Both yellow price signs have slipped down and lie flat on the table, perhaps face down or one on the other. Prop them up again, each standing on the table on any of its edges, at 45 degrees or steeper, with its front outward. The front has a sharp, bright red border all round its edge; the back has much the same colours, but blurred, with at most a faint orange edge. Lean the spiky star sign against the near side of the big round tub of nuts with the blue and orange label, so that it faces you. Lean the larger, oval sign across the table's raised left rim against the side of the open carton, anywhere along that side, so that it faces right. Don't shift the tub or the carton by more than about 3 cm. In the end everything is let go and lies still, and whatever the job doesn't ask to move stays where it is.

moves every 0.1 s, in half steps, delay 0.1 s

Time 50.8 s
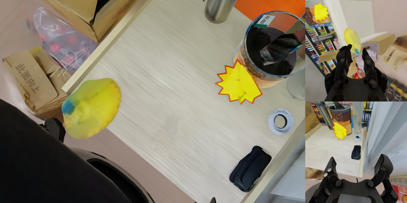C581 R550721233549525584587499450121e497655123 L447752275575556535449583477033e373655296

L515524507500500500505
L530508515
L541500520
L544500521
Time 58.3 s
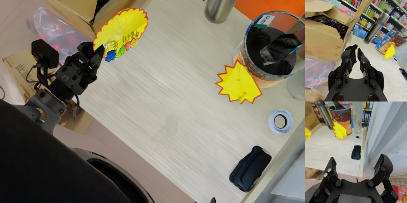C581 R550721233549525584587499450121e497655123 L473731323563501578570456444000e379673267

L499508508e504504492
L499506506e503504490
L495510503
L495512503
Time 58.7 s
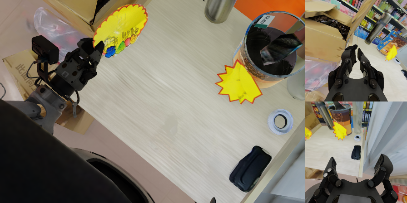C581 R550721233549525584587499450121e497655123 L472733326563501578570456444000e380673266

L496510505
L499508508
L499508506
L500504503
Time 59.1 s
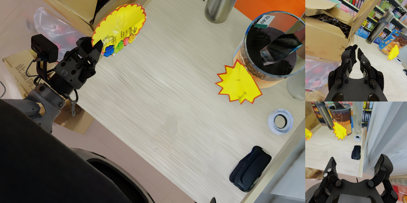C581 R550721233549525584587499450121e497655123 L471735327563501578570456444000e381674267

hold
hold
hold
L499500498500500500528
L499500498500500500528
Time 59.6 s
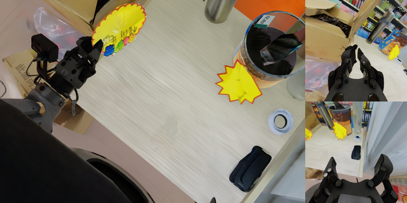C581 R550721233549525584587499450121e497655123 L471735327563501578570456444003e381674267

L500500500500500500521
L500500500500500500505
hold
hold
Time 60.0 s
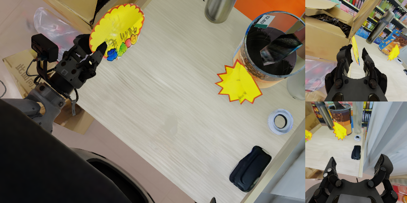C581 R550721233549525584587499450121e497655123 L471735327563501578570456444027e381674267

hold
L500500497
L498500497
L494500492
L488500486
L479500478
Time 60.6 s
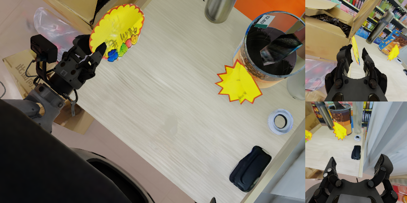C581 R550721233549525584587499450121e497655123 L471735326562501578570456444027e381673266

L472500471
L468500461
L466498455
L469496456
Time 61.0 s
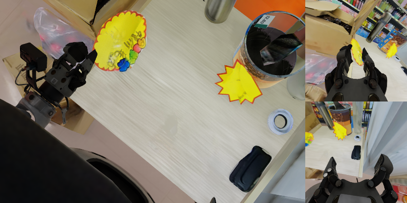C581 R550721233549525584587499450121e497655123 L465734321562501578571456444027e377672264

L474494462
L481494469
L491496480
L489488474
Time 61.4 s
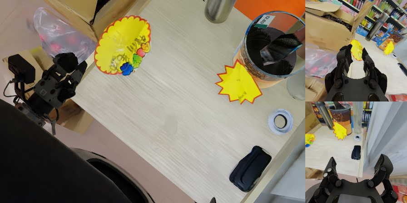C581 R550721233549525584587499450121e497655123 L460733315562501578571456445027e373669262

L482476464
L486484470e479486481
L495496486e492494486
hold
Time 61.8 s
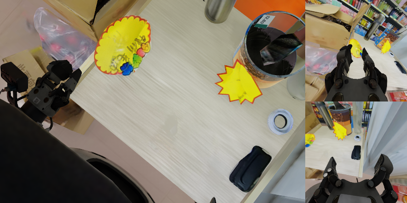C581 R550721233549525584587499450121e497655123 L458730310563501578570456444027e369667260

hold
hold
L508502497506510513473
L513504498514518524473
